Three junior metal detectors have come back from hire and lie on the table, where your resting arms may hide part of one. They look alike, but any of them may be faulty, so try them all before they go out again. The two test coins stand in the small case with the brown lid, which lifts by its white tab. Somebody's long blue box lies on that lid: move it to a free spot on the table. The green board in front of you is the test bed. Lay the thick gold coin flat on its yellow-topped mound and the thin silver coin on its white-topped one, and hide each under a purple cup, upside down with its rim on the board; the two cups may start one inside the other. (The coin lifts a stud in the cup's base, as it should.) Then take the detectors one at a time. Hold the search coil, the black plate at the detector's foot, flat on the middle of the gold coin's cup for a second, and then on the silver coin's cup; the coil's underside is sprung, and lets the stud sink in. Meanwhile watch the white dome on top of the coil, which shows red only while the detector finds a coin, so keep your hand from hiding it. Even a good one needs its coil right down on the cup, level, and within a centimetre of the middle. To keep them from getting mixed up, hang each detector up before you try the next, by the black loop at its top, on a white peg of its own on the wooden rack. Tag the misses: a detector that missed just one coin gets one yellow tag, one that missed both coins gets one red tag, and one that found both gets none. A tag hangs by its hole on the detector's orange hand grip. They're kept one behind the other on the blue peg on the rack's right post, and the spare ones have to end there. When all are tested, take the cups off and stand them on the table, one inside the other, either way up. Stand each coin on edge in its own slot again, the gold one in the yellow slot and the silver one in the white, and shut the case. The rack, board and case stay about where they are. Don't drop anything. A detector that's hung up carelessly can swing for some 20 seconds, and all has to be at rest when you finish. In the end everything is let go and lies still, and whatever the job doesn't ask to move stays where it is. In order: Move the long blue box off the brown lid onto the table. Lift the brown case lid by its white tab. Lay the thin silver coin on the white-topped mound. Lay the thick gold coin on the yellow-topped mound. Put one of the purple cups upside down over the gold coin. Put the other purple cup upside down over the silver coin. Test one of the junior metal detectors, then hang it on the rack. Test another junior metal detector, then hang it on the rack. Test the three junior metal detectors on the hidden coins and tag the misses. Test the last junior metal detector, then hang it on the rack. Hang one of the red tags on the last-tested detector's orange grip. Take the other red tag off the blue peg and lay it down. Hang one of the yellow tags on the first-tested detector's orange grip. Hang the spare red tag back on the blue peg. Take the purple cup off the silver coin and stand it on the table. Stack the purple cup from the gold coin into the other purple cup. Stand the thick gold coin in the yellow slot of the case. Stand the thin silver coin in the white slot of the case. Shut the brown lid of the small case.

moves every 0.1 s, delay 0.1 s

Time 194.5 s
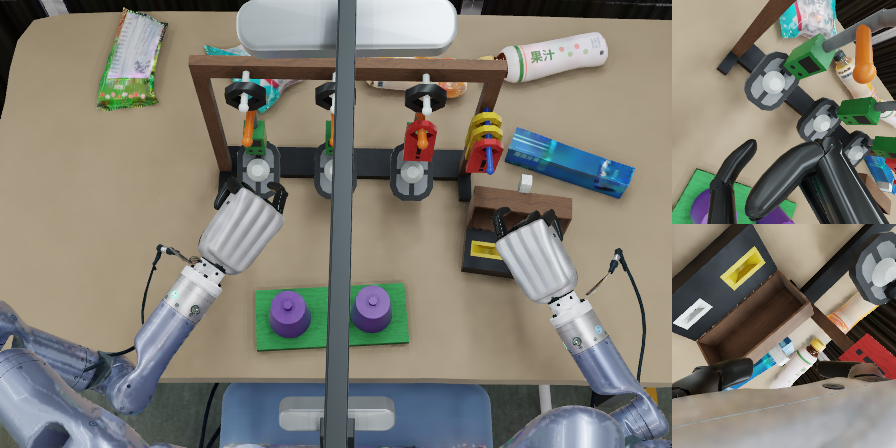C568 R569781360497569572428448546051e605741251 L473770365526577558571444543052e403724305

R493497506506495491500e509494518 L471502495496494492500
R493499506505495491500 L472500495496494491500
R492497507507494487500 L468501494495494488500
R493497506505495490500 L472501496497494492500
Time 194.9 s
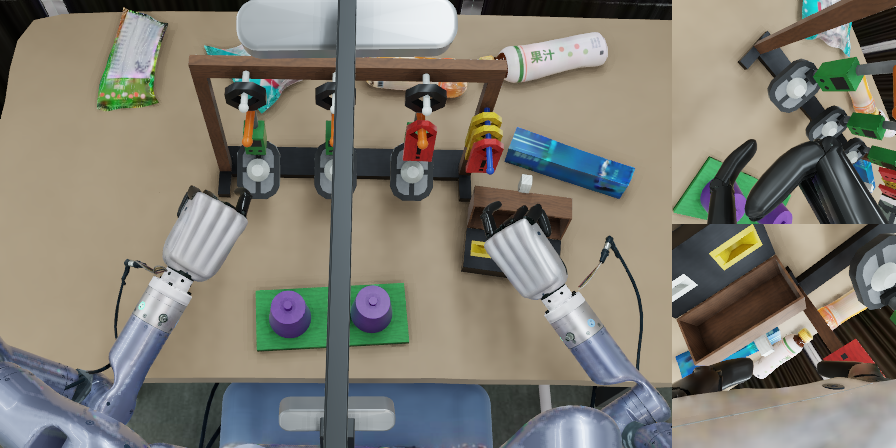C568 R566780363502562579418456536051e607740257 L462771362533577554558438553052e398724299

R494497507506496490500 L472501495497494492500
R493497508508495488500e507493520 L469501493495494488500
R494497506506495491500e507491520 L471501495496495492500
R494498505505495491505 L472501495496495492500
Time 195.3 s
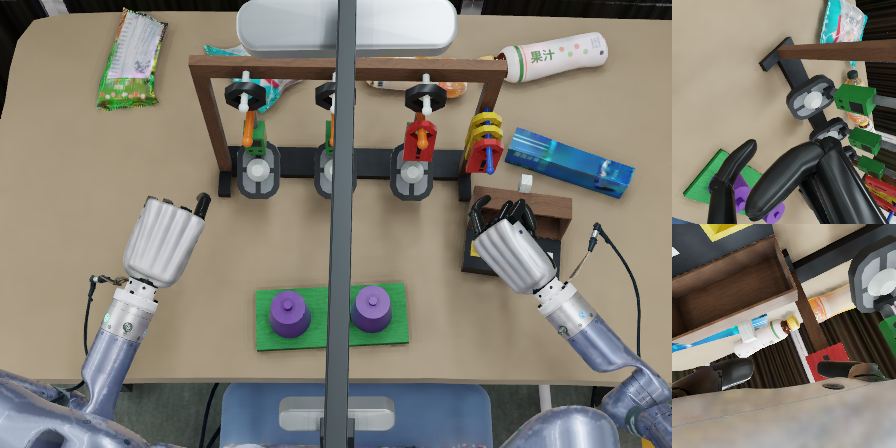C568 R563779366505553585410467527051e608739263 L450772359540575552544434562052e394723294

R492498507507494487505 L467502494495493489500
R493498506505495490500 L471502495496494492500
R494497507506496490500 L471501495496494492500
R493497508508495487500e505490520 L467501494495494489500
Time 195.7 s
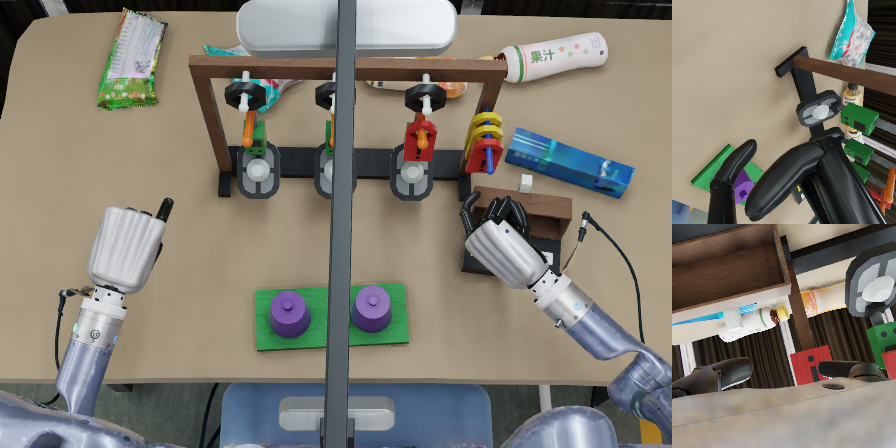C568 R560778368506545589404478518053e609737269 L440773357547573550530434569052e391721289

R494497506505495490500e505489519 L471501495496494492500
R494498506504495491500 L471502495496494493500
R493498507507495488500 L468502493495494489500
R494498506506496490500 L471501495496494492500
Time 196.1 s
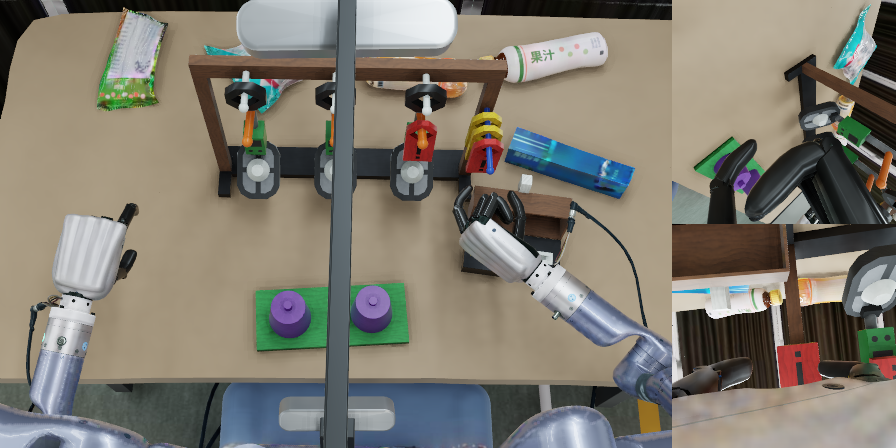C568 R558777371507536593401493510053e611733275 L429774354554569548514436576052e389718285

R495497507506496490500e502489517 L472501495496495493500
R494497507506495489500e502487519 L472501495496495491500
R494499506505495491500 L471502495496494493500
R497500503503497495500 L484501497497497496500
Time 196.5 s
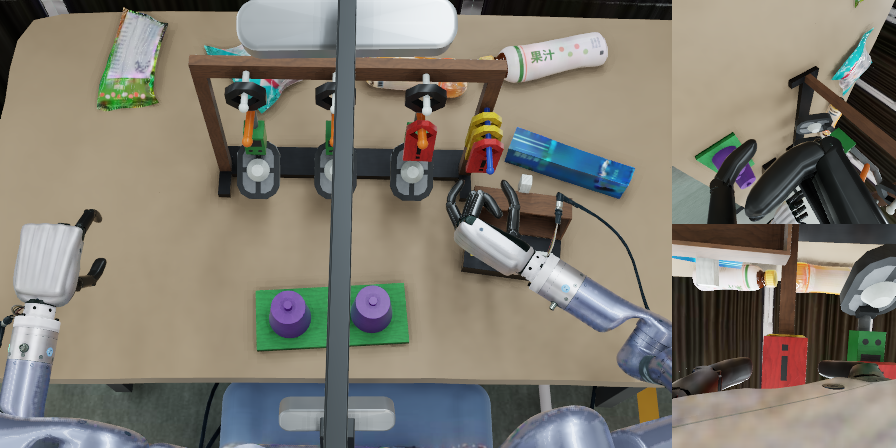C568 R555776373505526596400507504053e611730280 L418775352559564548500440580052e387715281

L487501498498498497500
L486501497498497496500
L485501497498497496500
Re501494505 L488500498498498496500
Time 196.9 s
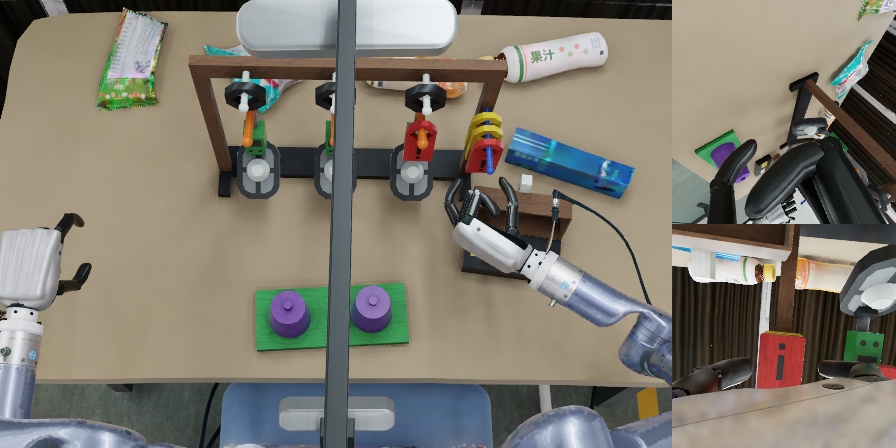C568 R555776374504525597400509502053e611730282 L412776351562562549493443582052e386713279

Re501494505 L490500499498498498500
L491500499499498499500
L492500499499499498500
L492500499499499498500
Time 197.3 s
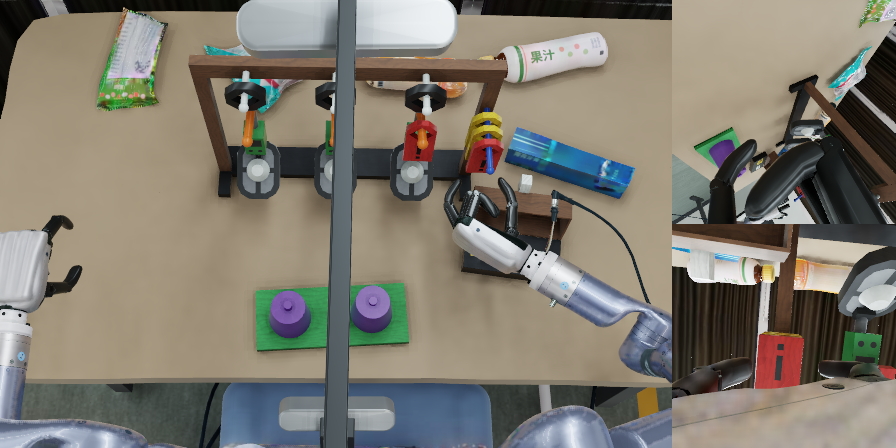C568 R554776374504525597400509502053e611729283 L409776350563561549489445583052e385712278

L491500499499498498500
L494500499
L496499500
L498499500
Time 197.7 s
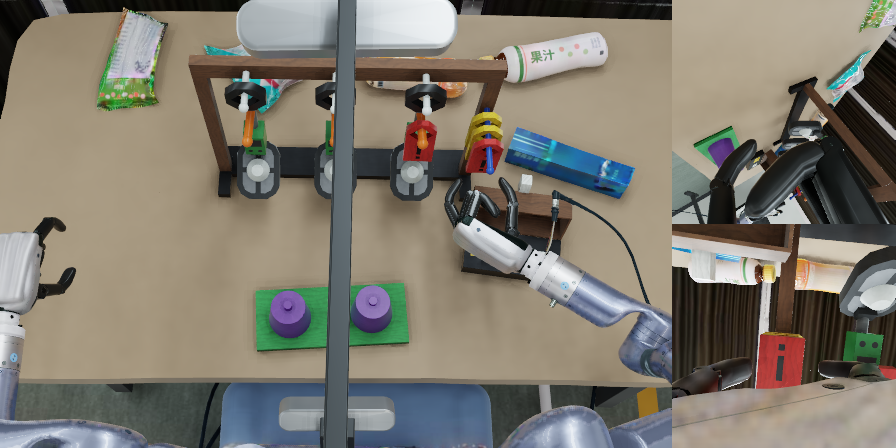C568 R555776374504525597400509502053e611729283 L407776349564560549486447583052e385712278

hold
hold
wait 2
R501500506
R502501510
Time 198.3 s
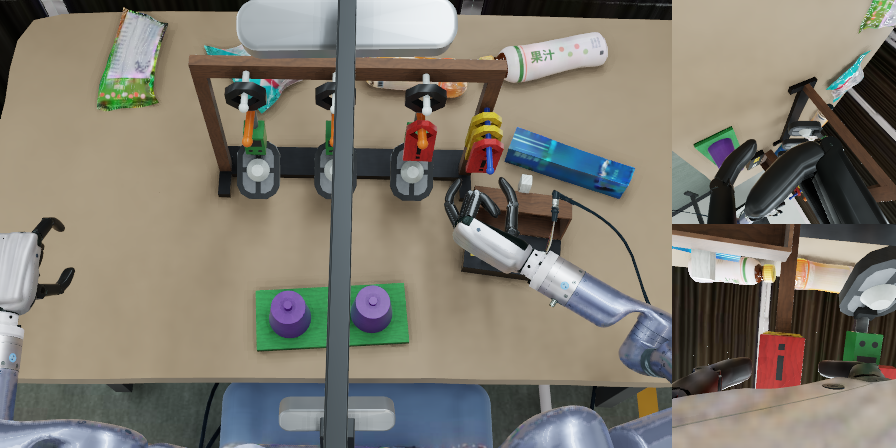C568 R555776374504525597400510502053e611729283 L406776349564560549486447583052e385711278

R501501511
R500500508
R500500506
R499501506
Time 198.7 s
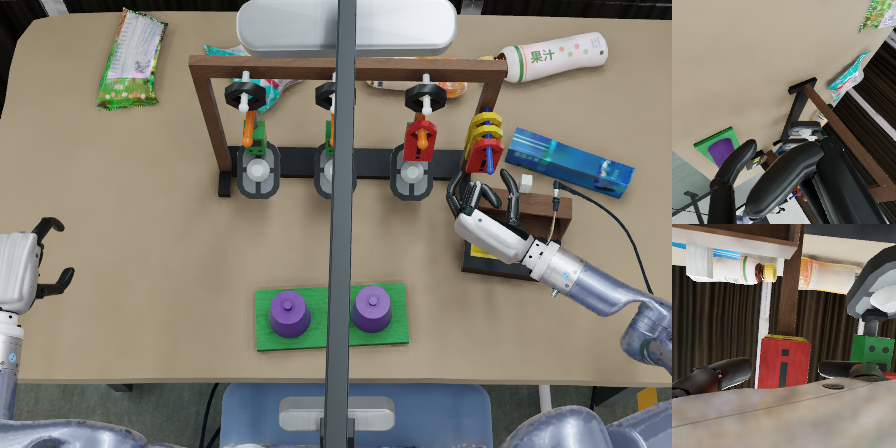C568 R556776378504525597401510502053e610729286 L406776349564560549486447583052e385711278

R499501507
R499500507
R500500507
R499500504500500500469
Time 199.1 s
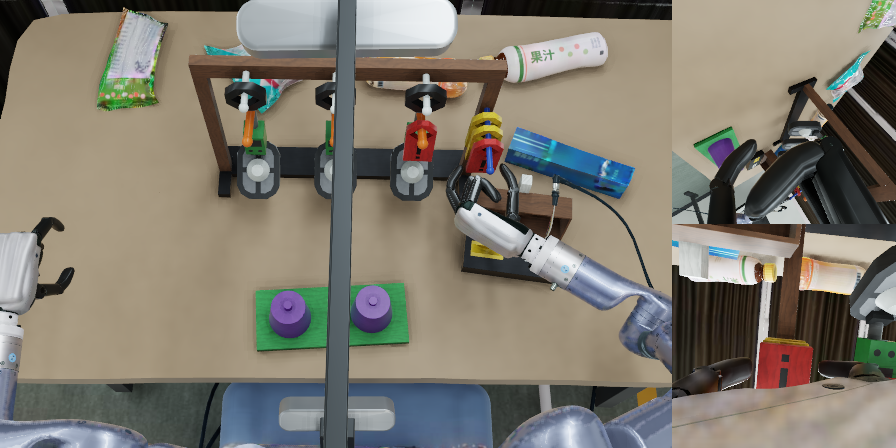C568 R556777380504525597401510502053e608730288 L406776349564560549486446583052e385711278

R499500502500500500469
R499500501500500500486
R500500500500500500488
R500500500500500501488
R499500500500500501488
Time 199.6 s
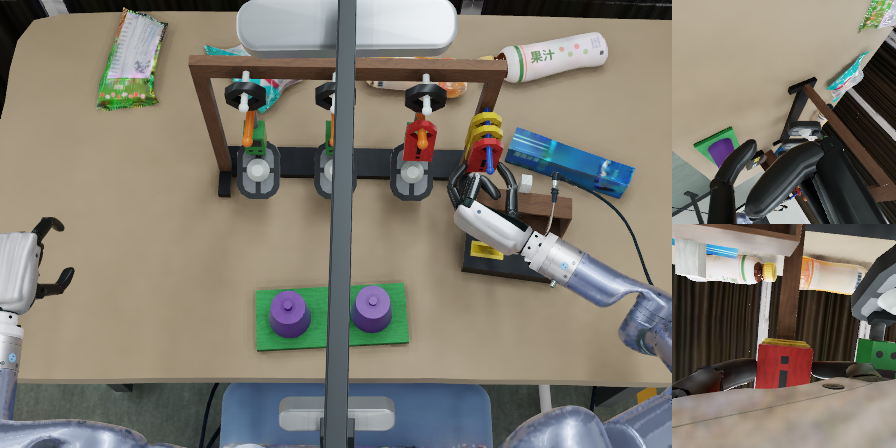C568 R556777381504525597401510502041e608730289 L406776349564560549486446583052e385711278

hold
hold
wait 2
R500496497
R501492494
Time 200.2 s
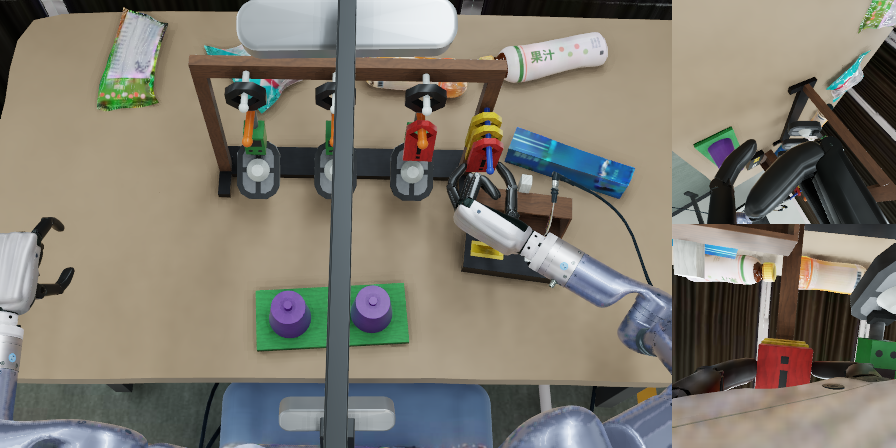C568 R555777381504525597400509502041e608730288 L406776349564560549486446583053e385711278

R502493481
R502497469
R502501476
R502502476
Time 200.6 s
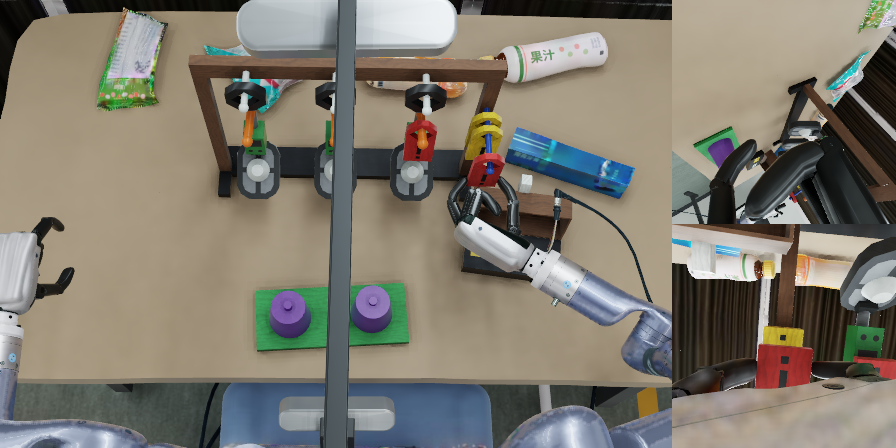C568 R555774373504524597400509501041e612728282 L406776349564560549486446583053e385711278

R501501470
R501502476
R494507488492503501490
R485510492485505502490
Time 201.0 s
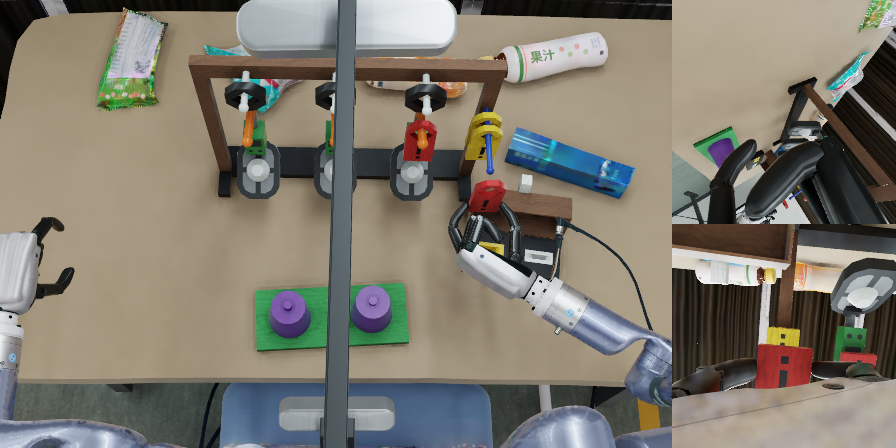C568 R554775364504526596400509502041e615726275 L406776349564560549486446583053e385711278

R481512491482506503490
R483513492482506503490
R483513492482506503490
R482512492483506503490
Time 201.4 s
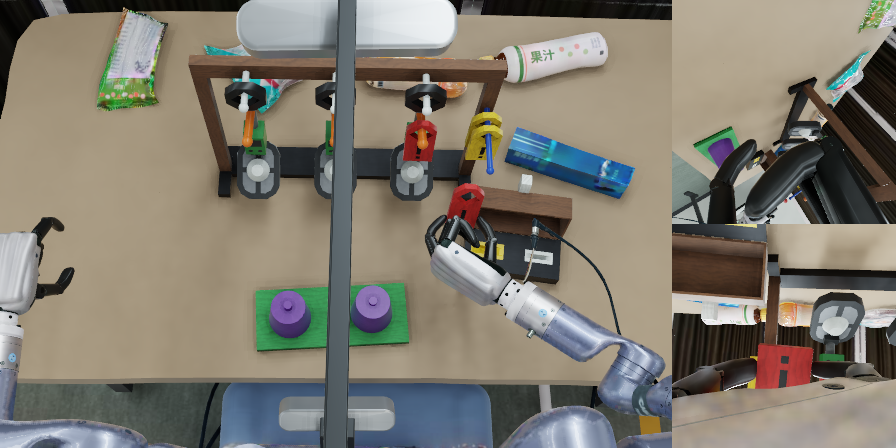C568 R546779360509549587400505508041e616723273 L406776349564560549486446583053e385711278

R482512492482506503490
R482512492482507504490e498505501
R481512493482506503490
R479513491481506504490
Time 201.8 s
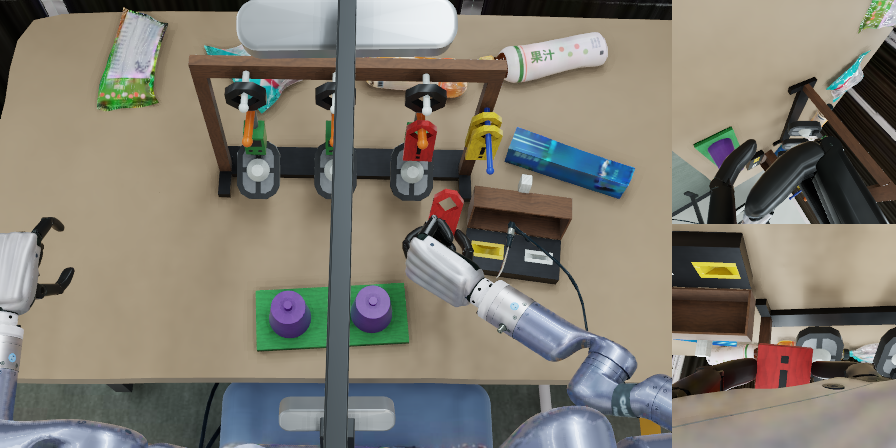C568 R539784357514569571401504516041e615725272 L406776349564560549486446583053e385711278

R480511492482506504490
R481512493482506504490
R482514495482505504490
R483515497483505504490
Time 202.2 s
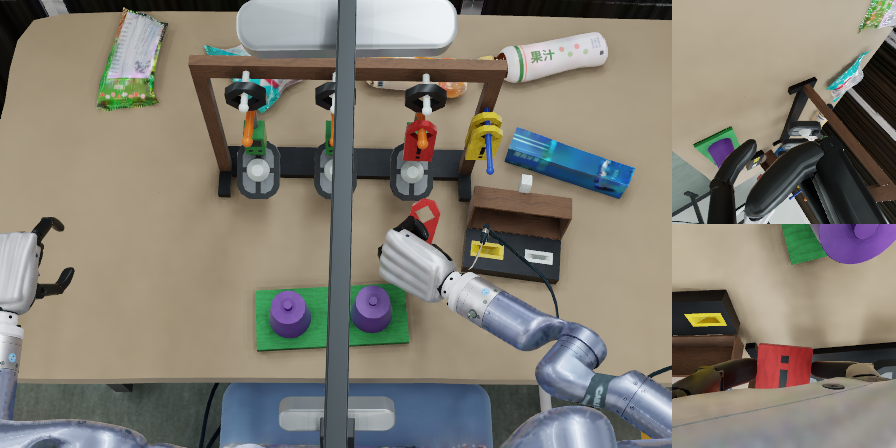C568 R530789354514586549403503523041e610735271 L406776349564560549486446583053e385711278

R485516500483505505490
R486517502483505505490
R487518505483504505490
R487519507483503506490e495491536
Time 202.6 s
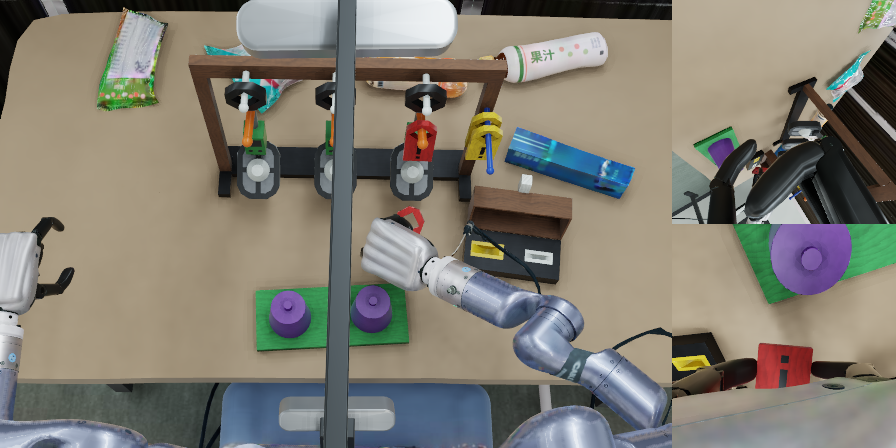C568 R524796354510596525404503529041e604742278 L406776349564560549486446583053e385711278

R490521509483503507490e498483539
R492523511484503506490
R493522511484504506490
R493518509486503506490
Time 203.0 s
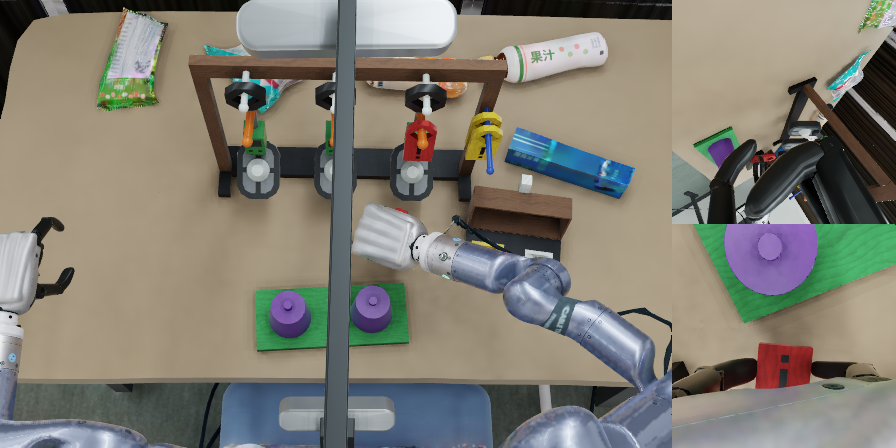C568 R521805359503600502406502533041e601738291 L406776349564560549486446583053e385711278

R493514506488503506490
R495507502493502504490
R497506502495501503490
R497507504494501503490
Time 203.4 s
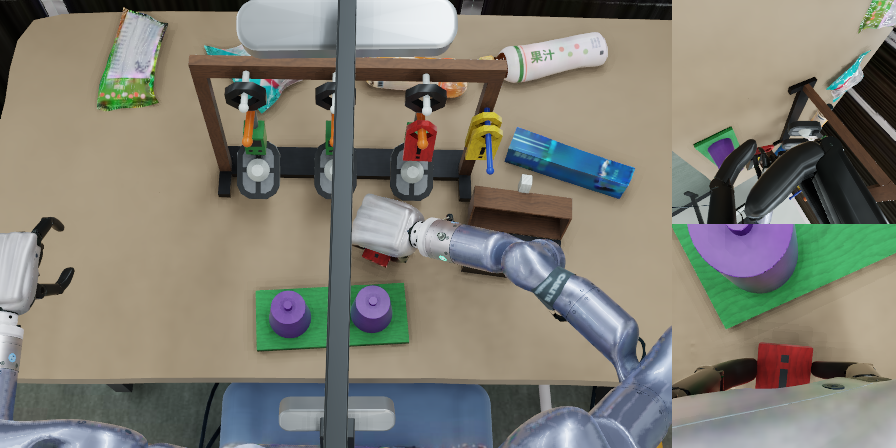C568 R519810361496599489407501535041e596740296 L406776349564560549486446583053e385711278

R497507504494502503490
R496505503495501502490
R497506502496501502490
R497505503496501502490
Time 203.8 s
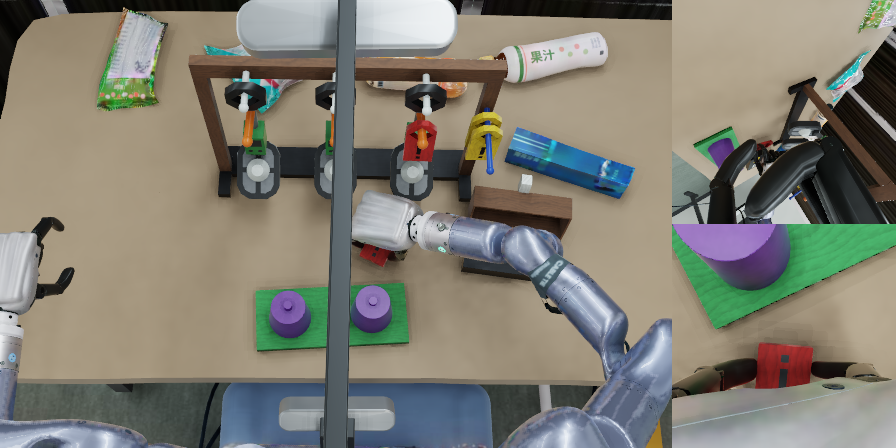C568 R518813362493598482407500537041e592742298 L406776349564560549486446583053e385711278

R498505502496501502490
R498503503497500502490
R498502501
hold
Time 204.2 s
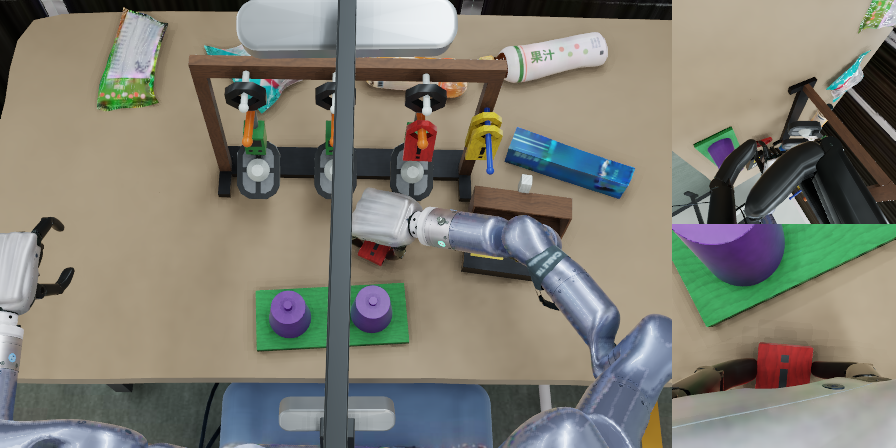C568 R518815363491597478407500538041e589743300 L406776349564560549486446583053e385711278

hold
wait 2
R500503500
R501505500
R500506500
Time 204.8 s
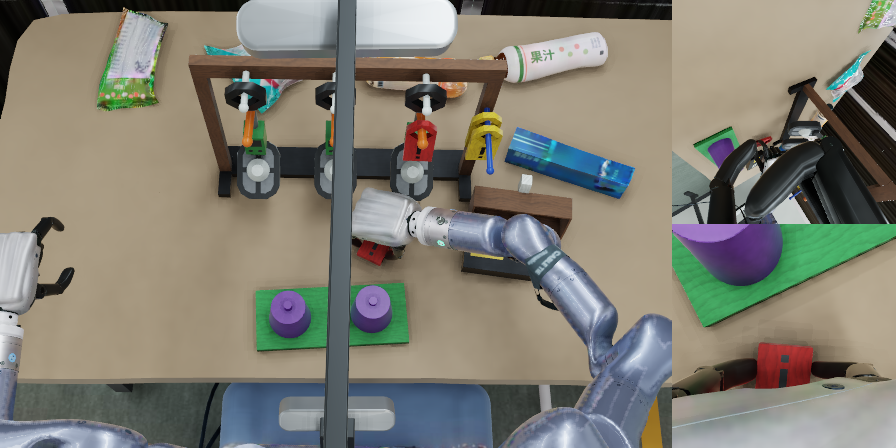C568 R517815364491597477407500538041e589743300 L406776349564560549486446583053e385711278

R500506501
R500506500
R500503500500501500521
R499501500500501500521
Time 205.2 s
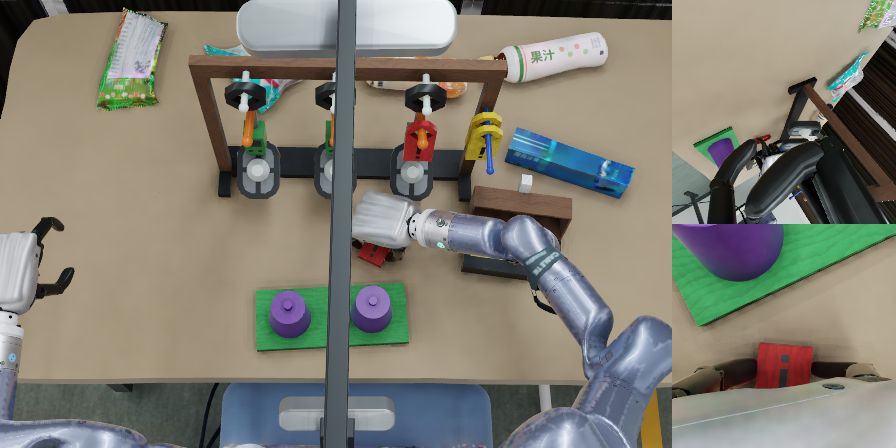C568 R517818364490597477407500538042e587744300 L406776349564560549486446583053e385711278

R500501499500500500512
R501501499
hold
hold
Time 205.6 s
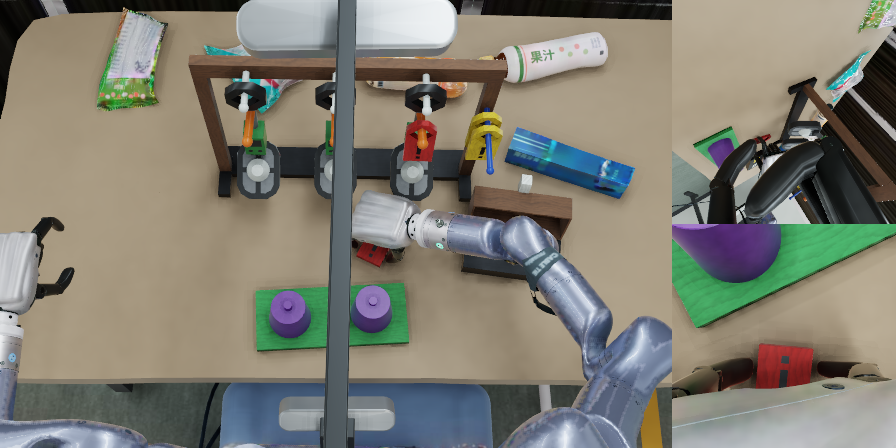C568 R517818364490597477407500538051e588744300 L406776349564560549486446583053e385711278

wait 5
R502486501501500499500
R503471502502499499500
R508473505510497497500
R513483505516496495500
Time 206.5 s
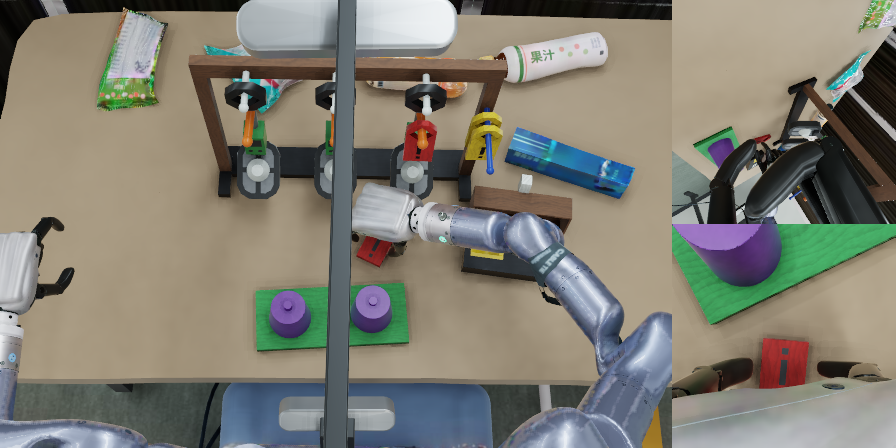C568 R518810365491598480407499538051e591741299 L406776349564560549486446583053e385711278

R515489504517495494500
R515488505517496494500
R515488504518496494500
R515488504518495494500
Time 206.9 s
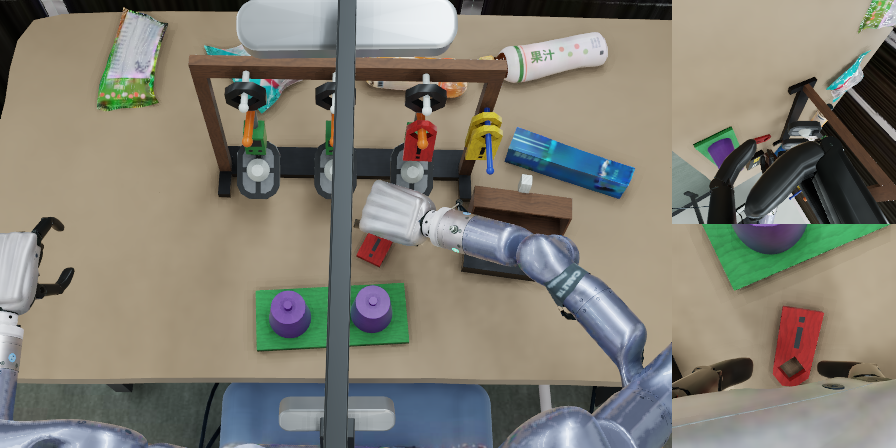C568 R524804367499600505405498531051e598741292 L406776349564560549486446583053e385711278

R514489504517496494500e510501480
R514487505517497495500e508503479
R514488504517496495500
R513488504517496495500
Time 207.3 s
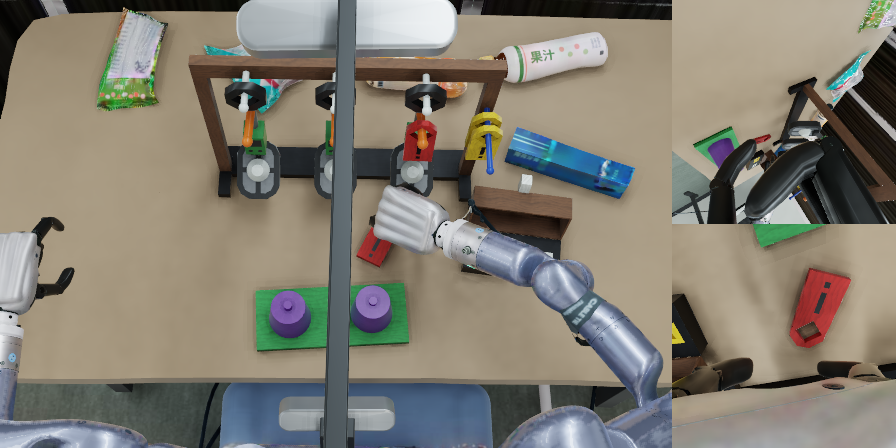C568 R530799369507595532403500524051e601742284 L406776349564560549486446583053e385711278

R512487503516496496500
R512487503516496496500
R512487504516496496500
R512488504516496496500
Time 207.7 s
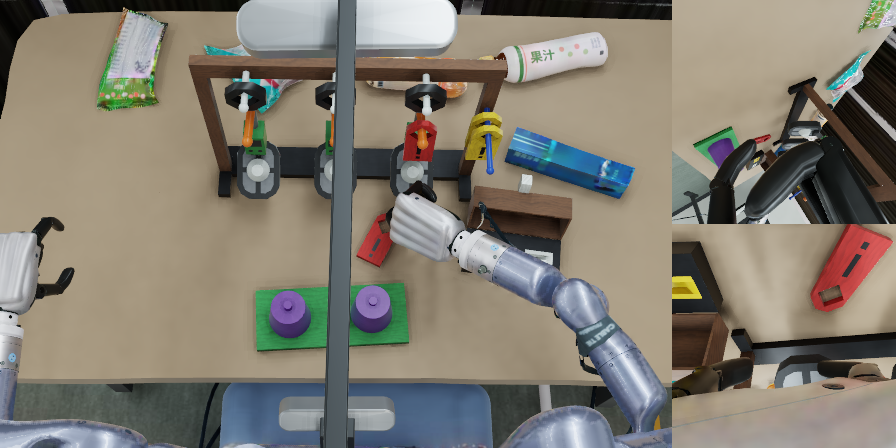C568 R536794371512582556402503517051e599747274 L406776349564560549486446583053e385711278

R513489504516497496500
R513489503516497497500
R512488503516496497505
R513488504516496496505e496503494
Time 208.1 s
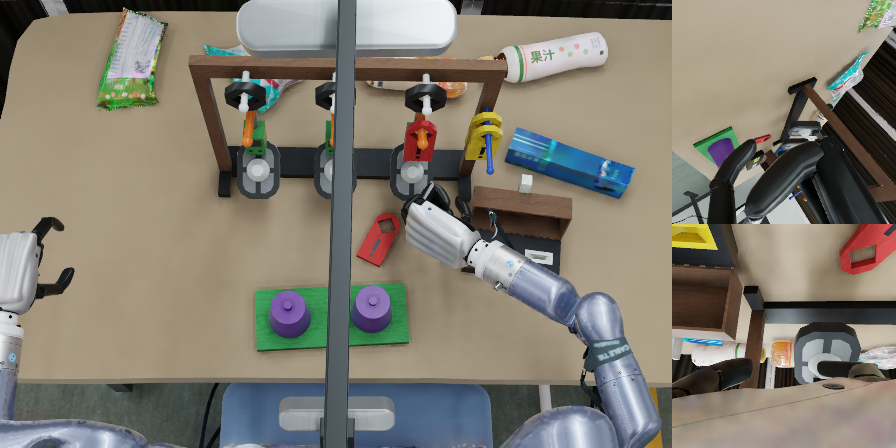C568 R541789374514564576401507512052e595752266 L406776349564560549486446583053e385711278

R513488505516496496500e499500498
R514489504516496496500
R513488504516495496500
R512488504516495496500
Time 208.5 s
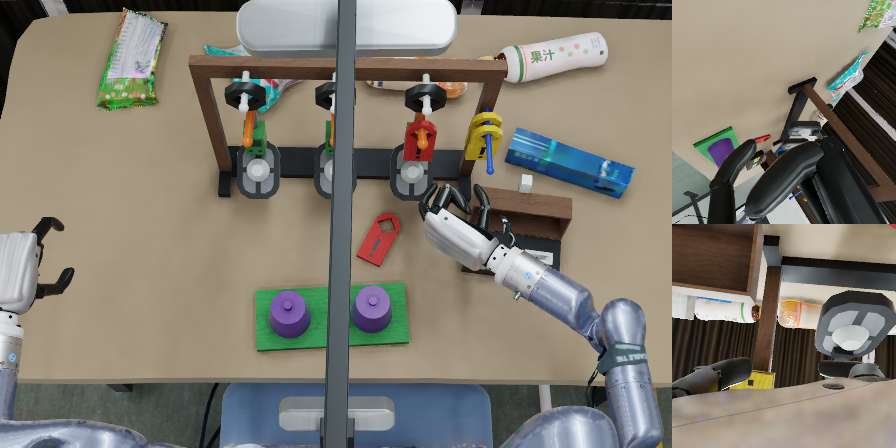C568 R548783376513541590401513508053e593753265 L406776349564560549486446583053e385711278

R511486506517495496500
R511487505517495497500e504496515
R512487505517495497500e506494519
R513488505516495496500
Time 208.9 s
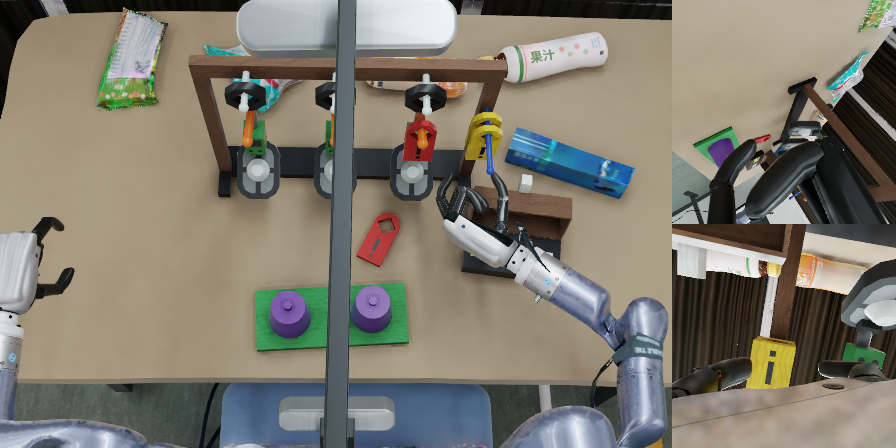C568 R553778378509515598402519506053e592754270 L406776349564560549486446583053e385711278

R506492504509497498500
R500497502
R498499500
R498499500
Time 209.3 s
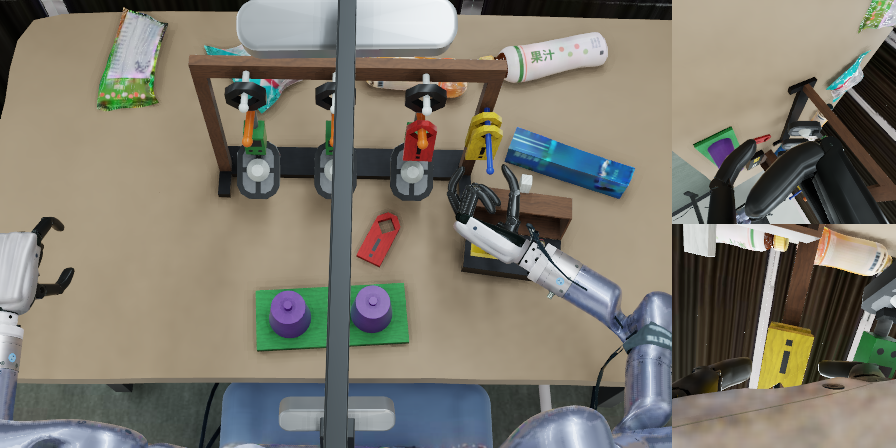C568 R556776379506505600402521505053e593752275 L406776349564560549486446583053e385711278

hold
hold
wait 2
R500500506
R500500510
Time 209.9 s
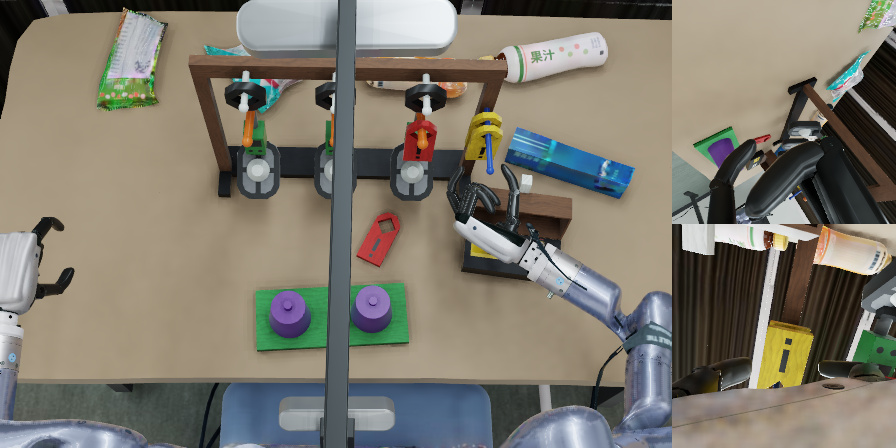C568 R556776379505505600402521504053e593752276 L406776349564560549486446583053e385711278

R501499511
R501499507
R501499506
R501499506
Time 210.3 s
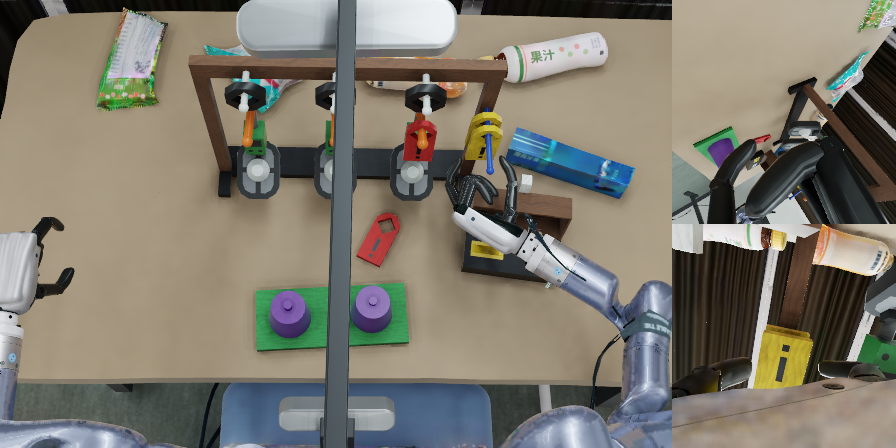C568 R555776383505505600402520504053e592751280 L406776349564560549486446583053e385711278

R501499507
R502499507
R502499507e504494508
R501499506e504494506
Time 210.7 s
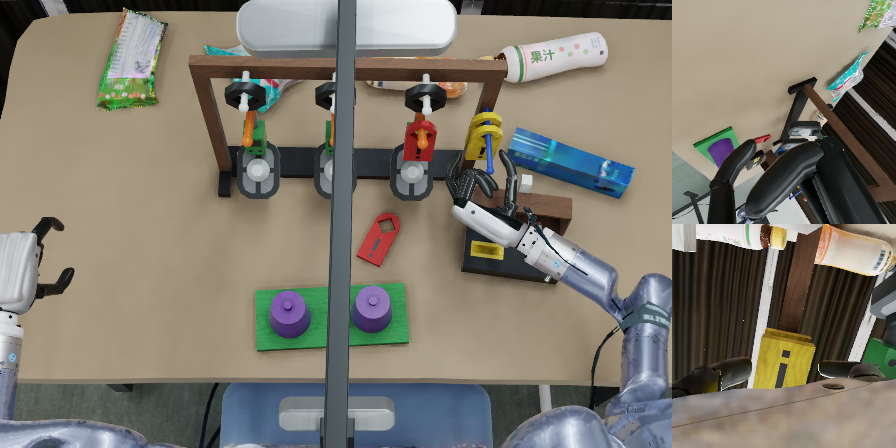C568 R556776385505505600402520504053e592751283 L406776349564560549486446583053e385711278

R500500503500500500469
R500500500500500500469
R501500500500500500487
R501500500500500500487
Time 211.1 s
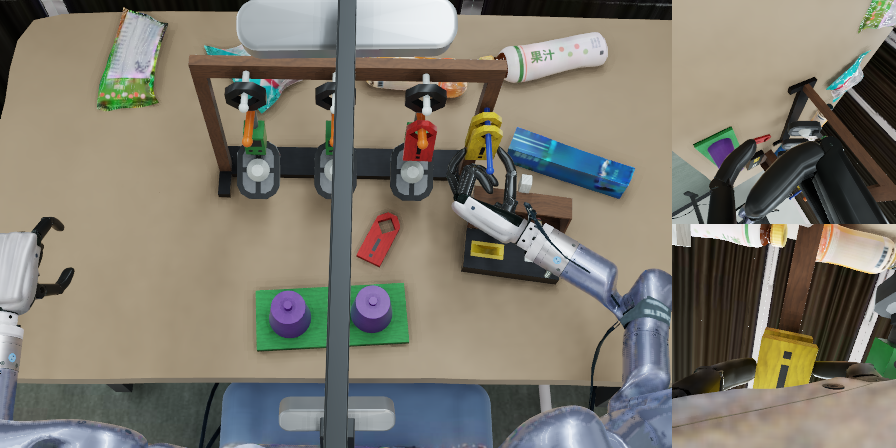C568 R556776386505504600402520504043e593749285 L406776349564560549486446583053e385711278

R501500500500500499487
hold
hold
hold
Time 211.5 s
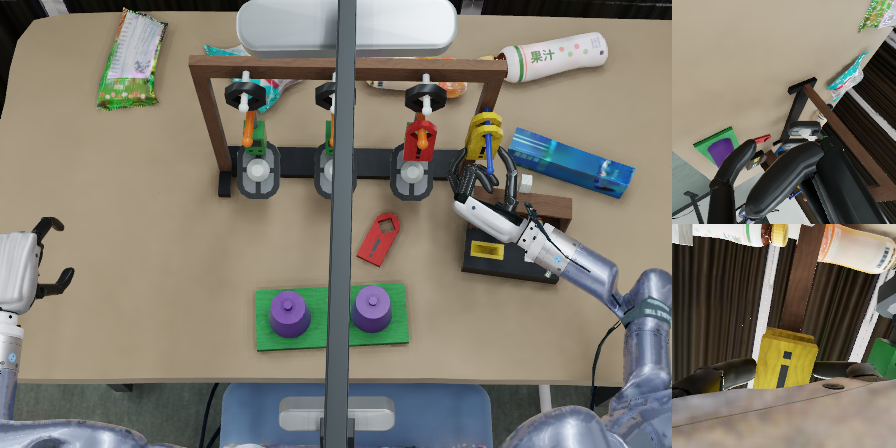C568 R556776387505504600402521504043e593749284 L406776349564560549486446583053e385711278

hold
R500496497
R500491494
R500493482
R500498471
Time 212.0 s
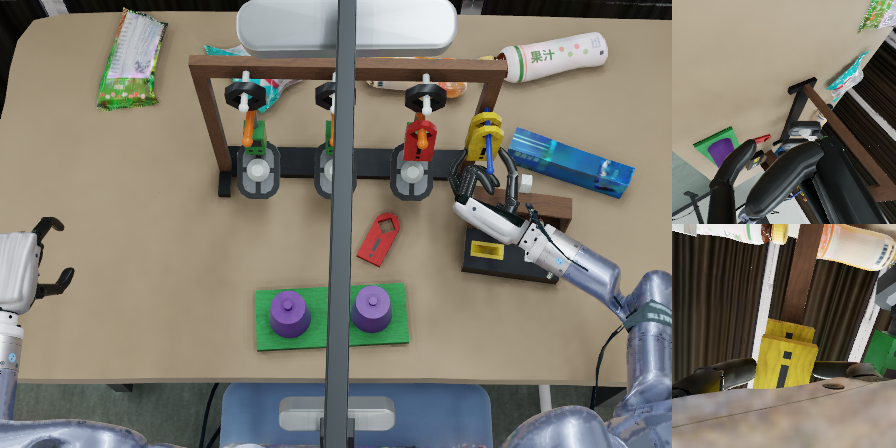C568 R556773384505504600402521504043e594750280 L406776349564560549486446583053e385711278

R499502465
R499500466
R499500466
R499500466e505496467
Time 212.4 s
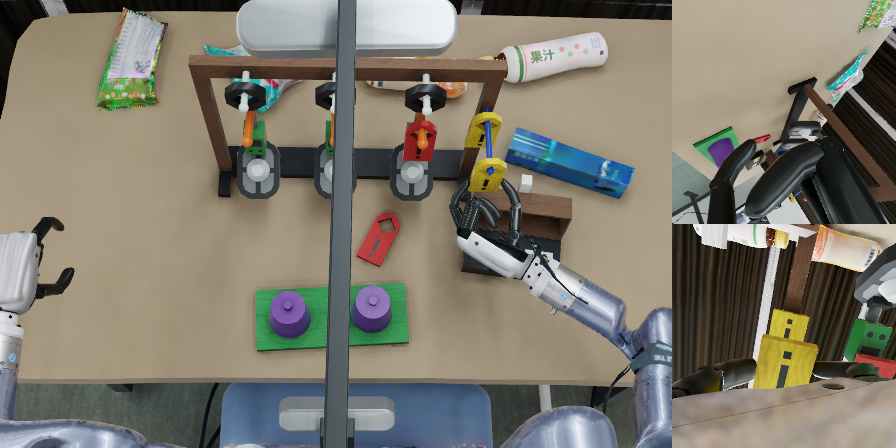C568 R556773371505504600402521504043e596751266 L406776349564560549486446583053e385711278

R484499482e502498479
R471497498
R465495504
R466497504
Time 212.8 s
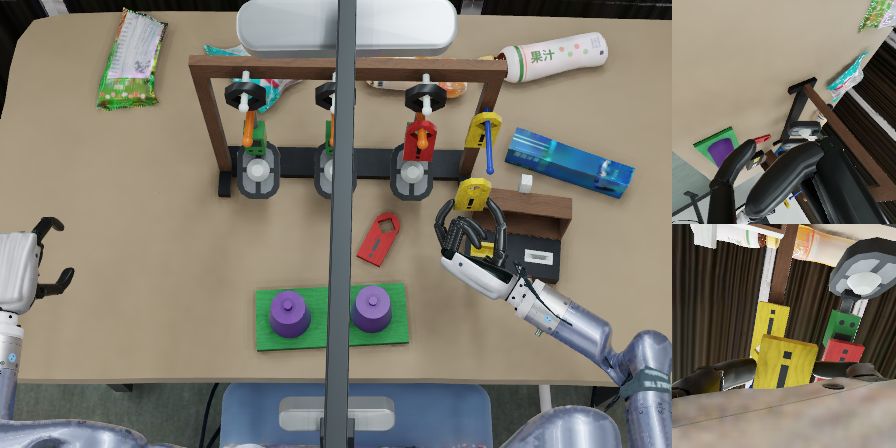C568 R548773365505505600402521504043e595751259 L406776349564560549486446583053e385711278

R465497504
R466496504e497502504
R466495505e499501507
R465496505
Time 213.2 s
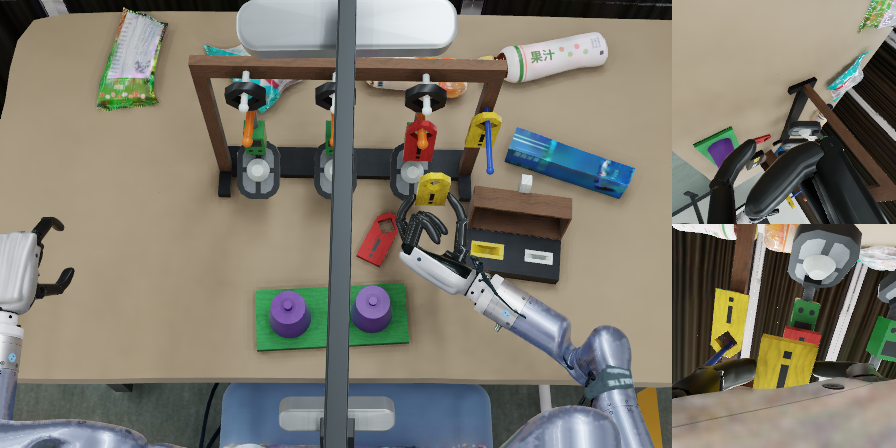C568 R534772367506504600402521504043e592754259 L406776349564560549486446583053e385711278

R465495504
R464495504
R463495505
R465495504e495503516
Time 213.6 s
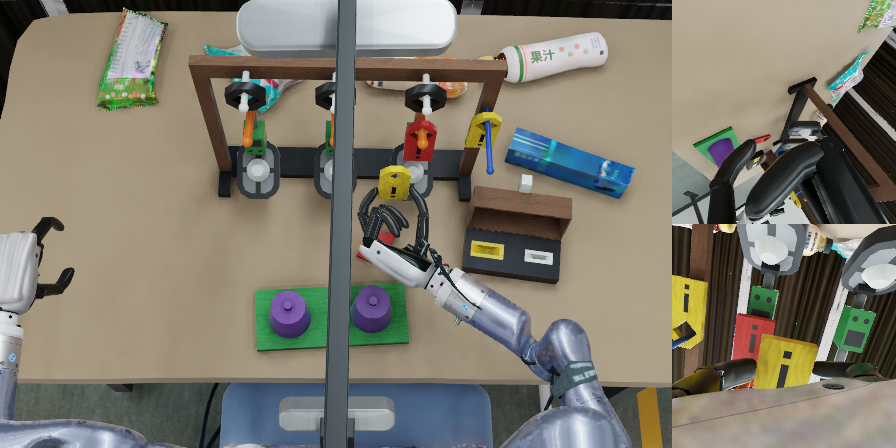C568 R521770369506505600402521505043e589756263 L406776349564560549486446583053e385711278

R465495504e495502517
R464496504
R465495504
R464495504
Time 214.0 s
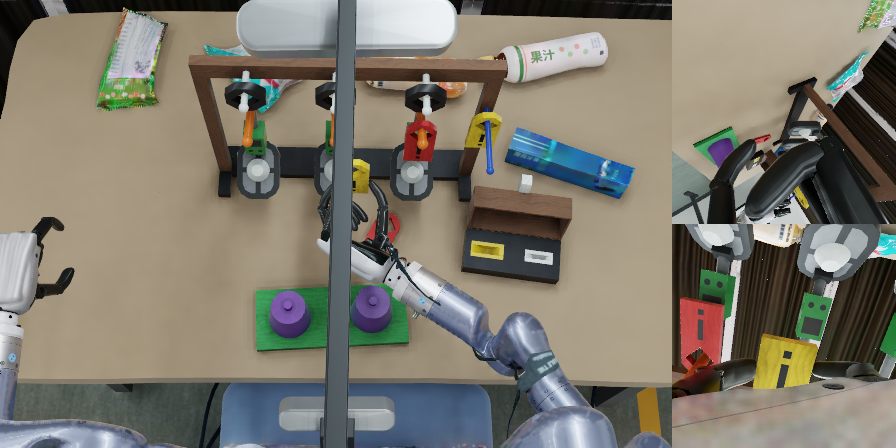C568 R507769370506505600402521505043e586757269 L406776349564560549486446583053e385711278

R463495504
R464495503
R465495504
R465496504
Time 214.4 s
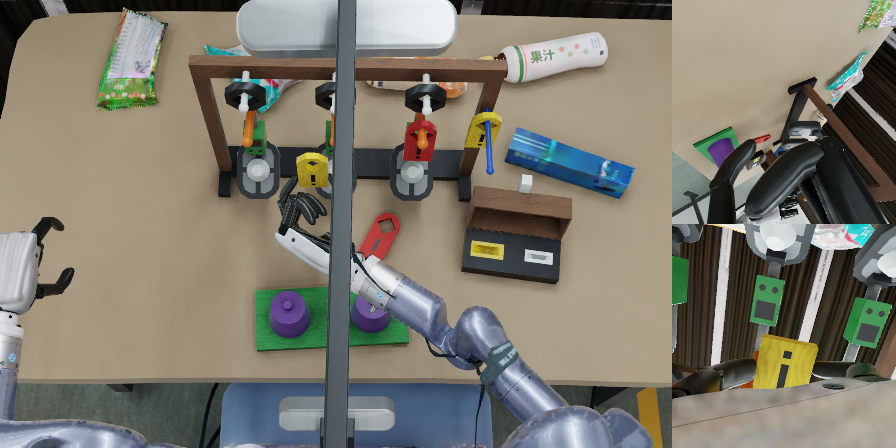C568 R493767372506504600402522505043e579759276 L406776349564560549486446583053e385711278

R467498503
R479501501497501502490
R483501501498501503490
R483500502498499502490
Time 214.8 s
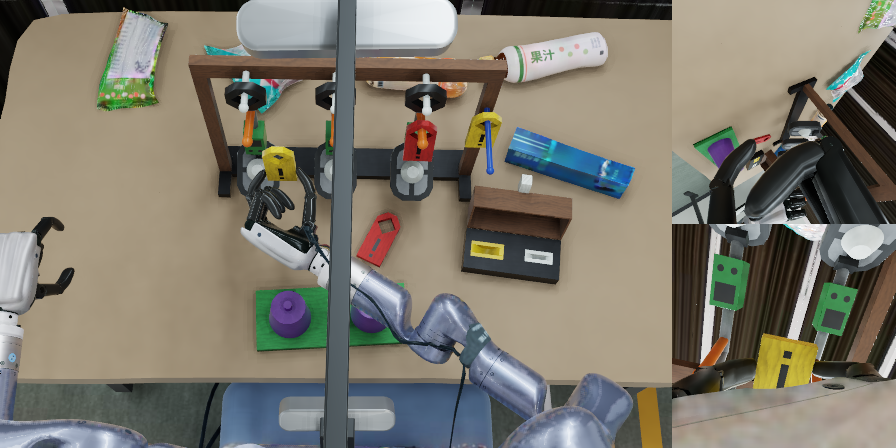C568 R482766373504502600403524504043e576758285 L406776349564560549486446583053e385711278

R487501500497502503490
R490499501499503502490
R488502501497503503490
R487502500496503503490
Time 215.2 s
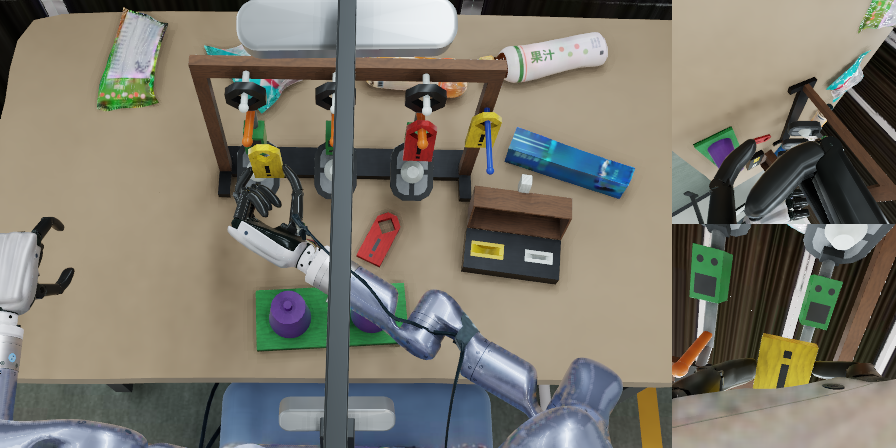C568 R478765374504501600403524503043e574757289 L406776349564560549486446583053e385711278

R489502500496502503490
R490503500496502502490
R492501500497501502490
R492501500497500502490
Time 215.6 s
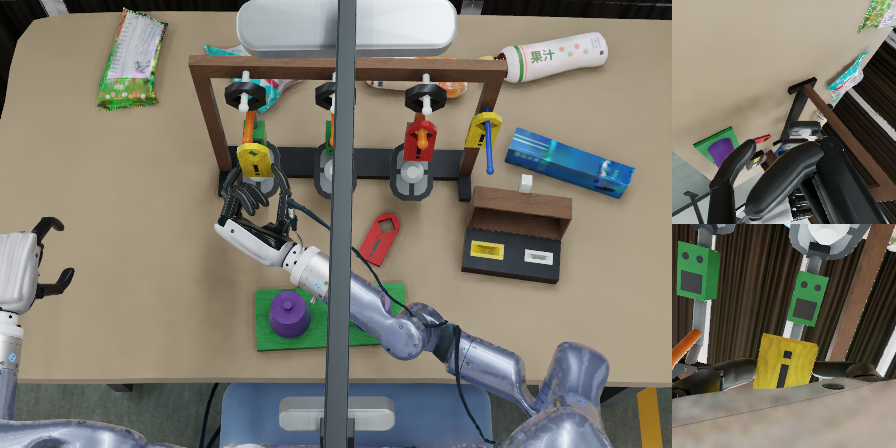C568 R474765374506503600403522505043e571756293 L406776349564560549486446583054e385711278

R492499500
R494499499
R497499499
Re501496506
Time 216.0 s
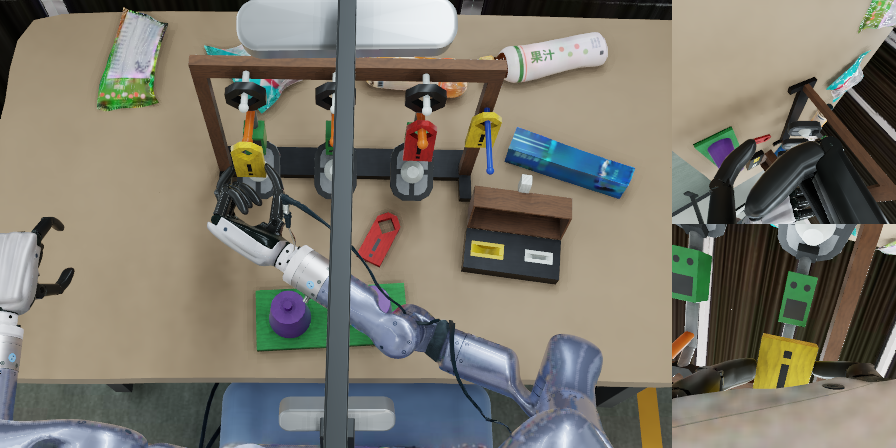C568 R472765375506504600402521505043e570755295 L406776349564560549486446583054e385711278

Re501496506
hold
hold
hold
